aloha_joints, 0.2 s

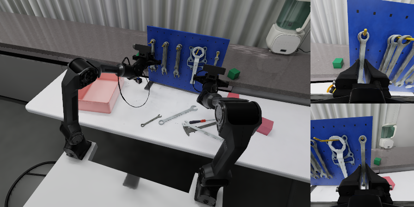R joints 19 91 -45 34 -42 -22, 455 -221 253, 100 -5 -9, -5 -100 -1, 8. L joints -29 111 -72 -42 -37 27, 532 118 250, 99 -6 -8, -5 -100 2, 12. Camera -303 -180 765, 66 22 -72, 32 -95 0
[-0.501, 1.940, -1.256, -0.729, -0.641, 0.473, 0.12, 0.337, 1.593, -0.790, 0.585, -0.727, -0.376, 0.08]

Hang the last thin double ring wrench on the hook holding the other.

[-0.501, 1.940, -1.256, -0.729, -0.641, 0.473, 0.00, 0.341, 1.591, -0.790, 0.592, -0.725, -0.379, 0.00]
